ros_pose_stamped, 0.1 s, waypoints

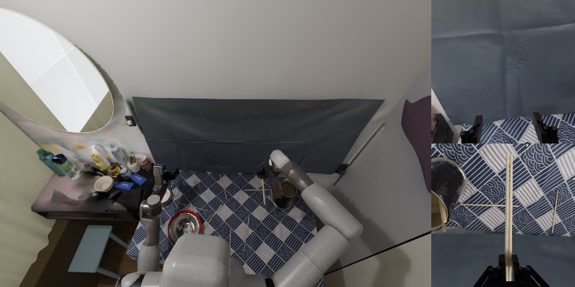R 521 -273 253, 28 8 -96, -9 99 6, 9. L 576 245 244, 96 -11 -26, -11 -99 -1, 70. Camera -54 -62 1183, 66 4 -75, 3 -100 -3
right_pose: {position: {x: 0.5214, y: -0.2726, z: 0.2532}, orientation: {x: -0.041, y: 0.988, z: 0.036, w: 0.141}}
right_gripper: {position: 0.0091}
left_pose: {position: {x: 0.5759, y: 0.2451, z: 0.2436}, orientation: {x: 0.792, y: -0.047, z: 0.608, w: 0.031}}
left_gripper: {position: 0.0702}

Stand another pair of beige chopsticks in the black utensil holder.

right_pose: {position: {x: 0.5610, y: -0.3513, z: 0.2971}, orientation: {x: -0.045, y: 0.972, z: 0.049, w: 0.224}}
right_gripper: {position: 0.0000}
